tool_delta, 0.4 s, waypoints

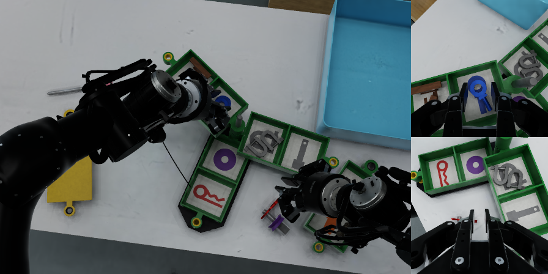R 158 917 140, -38 89 24, 61 4 79, 20. L 31 901 312, 44 85 27, 48 3 -88, 38. Camera 1019, 0 97 25, 100 0 0

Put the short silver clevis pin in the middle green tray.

R467474502506485509526 L509497478501501500500
